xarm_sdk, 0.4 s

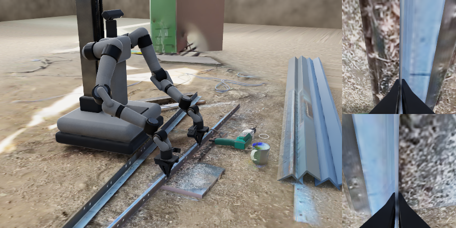R 451 -379 51, 7 -1 -100, 99 -14 7, 3. L 503 -12 61, 9 -2 -100, -99 13 -9, 3. Camera 950 -1722 877, -32 88 -34, 94 34 0
right.set_servo_cartesian([451.1, -378.7, 51.0, 176.2, 0.2, 81.7])
right.set_gripper_position(29)
left.set_servo_cartesian([503.3, -11.5, 61.0, -175.0, -0.5, -97.8])
left.set_gripper_position(29)

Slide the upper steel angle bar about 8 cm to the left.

right.set_servo_cartesian([456.8, -356.3, 51.2, 175.8, 0.3, 82.1])
right.set_gripper_position(0)
left.set_servo_cartesian([505.8, 10.9, 58.6, -174.8, -0.6, -97.7])
left.set_gripper_position(0)
